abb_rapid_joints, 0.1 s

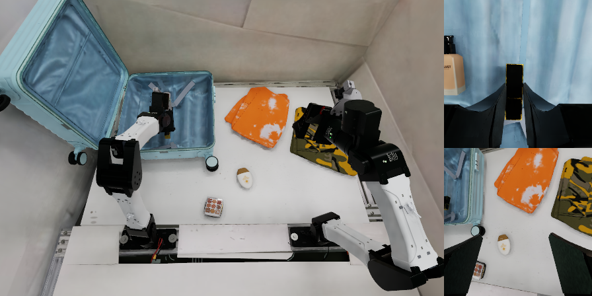R joints 17 54 78 -52 4 22, 254 -229 349, 86 19 -47, 5 -95 -30, 95. L joints -8 105 72 -19 -9 -8, 450 273 85, 63 8 -77, 7 -100 -5, 22. Camera -169 32 941, 51 0 -86, -1 -100 -1
T_ROB_R: MoveAbsJ [16.8,53.9,78.2,-51.8,4.0,22.2], vmax, fine, tool0;
T_ROB_R: g_MoveTo 95.2;
T_ROB_L: MoveAbsJ [-7.7,104.5,72.1,-18.6,-8.9,-7.5], vmax, fine, tool0;
T_ROB_L: g_MoveTo 21.8;

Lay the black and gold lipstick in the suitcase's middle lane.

T_ROB_R: g_MoveTo 95.4;
T_ROB_L: MoveAbsJ [-7.3,108.9,68.3,-6.2,-4.7,-5.2], vmax, fine, tool0;
T_ROB_L: g_MoveTo 6.1;
